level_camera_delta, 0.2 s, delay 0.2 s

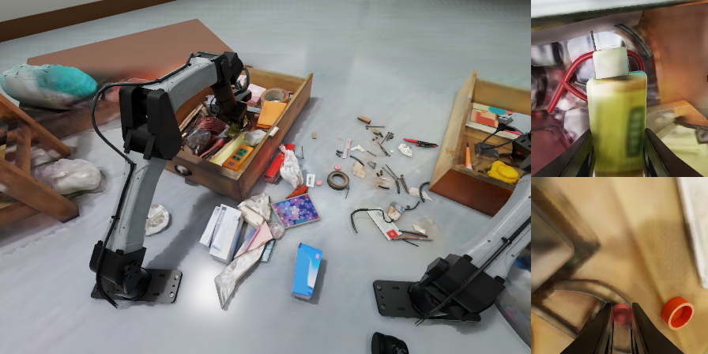R 758 517 459, 27 93 24, 82 -35 44, 16. L -127 500 613, 8 97 23, 90 3 -44, 39. Camera 557, -3 80 60, 100 4 0

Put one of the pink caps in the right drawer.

R527480516510496486484 L501504500499501499513
